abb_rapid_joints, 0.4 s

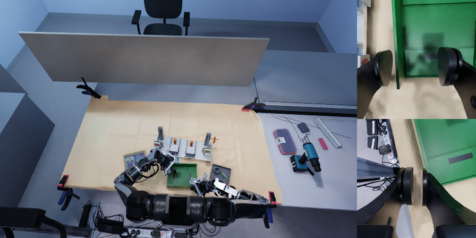R joints 18 52 -65 120 34 13 -40, 176 -78 65, 15 58 -80, 97 -24 1, 9. L joints -36 -32 53 90 -48 -46 58, 298 35 59, 0 -59 -81, -100 -3 2, 59. Camera -143 1 1255, 55 2 -83, 5 -100 1
T_ROB_R: MoveAbsJ [17.9,52.2,-64.6,119.8,34.3,13.0,-40.0], vmax, fine, tool0;
T_ROB_R: g_MoveTo 8.8;
T_ROB_L: MoveAbsJ [-35.9,-31.7,53.5,90.3,-47.9,-45.7,57.9], vmax, fine, tool0;
T_ROB_L: g_MoveTo 59.1;

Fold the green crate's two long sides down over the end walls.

T_ROB_R: MoveAbsJ [18.1,52.2,-64.5,119.7,35.2,14.2,-38.7], vmax, fine, tool0;
T_ROB_R: g_MoveTo 7.6;
T_ROB_L: MoveAbsJ [-36.1,-31.8,52.7,90.3,-47.6,-46.3,56.1], vmax, fine, tool0;
T_ROB_L: g_MoveTo 60.0;
